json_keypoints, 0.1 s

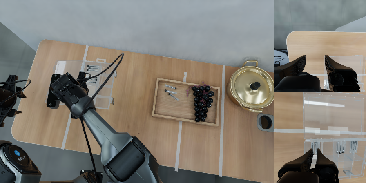R 294 249 55, 8 12 -99, 99 5 9, 12. L 224 446 106, 3 3 -100, 100 6 3, 49. Camera 165 8 750, 27 5 -96, 18 -98 0
{"right": {"points": [284.1, 235.1, 174.1, 278.0, 248.1, 53.9, 310.0, 249.9, 56.7]}, "left": {"points": [220.6, 441.4, 226.3, 258.5, 447.6, 107.5, 189.3, 443.7, 105.4]}}

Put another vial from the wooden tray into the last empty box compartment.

{"right": {"points": [284.2, 219.0, 188.7, 278.9, 234.0, 68.6, 312.9, 234.4, 72.0]}, "left": {"points": [220.6, 441.5, 226.3, 259.0, 447.6, 107.4, 188.9, 443.6, 105.4]}}
